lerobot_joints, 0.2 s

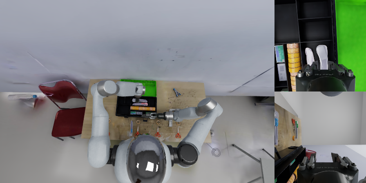R joints -171 -54 56 89 -40 3 70, 287 -20 201, 0 100 0, 1 0 100, 43. L joints -28 -85 115 -79 107 -32 -24, 459 24 80, 0 0 -100, 99 -11 0, 30. Camera 34 32 1465, 35 0 -94, 1 -100 0
{"right_j1.pos": -171.0, "right_j2.pos": -53.5, "right_j3.pos": 55.8, "right_j4.pos": 88.5, "right_j5.pos": -40.0, "right_j6.pos": 2.8, "right_j7.pos": 70.1, "right_grip.pos": 43, "left_j1.pos": -28.2, "left_j2.pos": -84.8, "left_j3.pos": 115.0, "left_j4.pos": -79.1, "left_j5.pos": 107.5, "left_j6.pos": -31.5, "left_j7.pos": -24.3, "left_grip.pos": 29}

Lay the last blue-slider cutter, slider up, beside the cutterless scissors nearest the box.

{"right_j1.pos": -171.0, "right_j2.pos": -53.5, "right_j3.pos": 55.8, "right_j4.pos": 88.5, "right_j5.pos": -40.0, "right_j6.pos": 2.8, "right_j7.pos": 70.1, "right_grip.pos": 43, "left_j1.pos": -29.0, "left_j2.pos": -82.9, "left_j3.pos": 112.5, "left_j4.pos": -80.7, "left_j5.pos": 109.4, "left_j6.pos": -33.6, "left_j7.pos": -25.2, "left_grip.pos": 0}
